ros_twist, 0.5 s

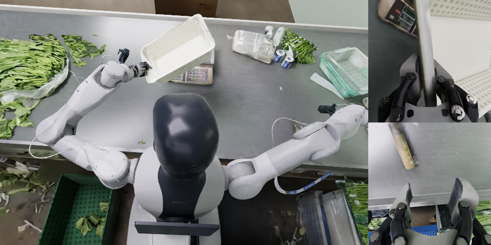R 301 -736 128, 17 -11 -98, -3 -99 10, 63. L 535 178 302, 68 -52 -51, 17 -57 81, 7. Camera -193 -9 1117, 46 0 -89, 5 -100 2

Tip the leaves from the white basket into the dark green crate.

right_twist: {linear: {x: 0.000, y: 0.000, z: 0.000}, angular: {x: 0.00, y: 0.00, z: 0.00}}
right_gripper: {position: 0.063}
left_twist: {linear: {x: -0.029, y: -0.373, z: -0.112}, angular: {x: 0.12, y: 0.19, z: -0.32}}
left_gripper: {position: 0.000}
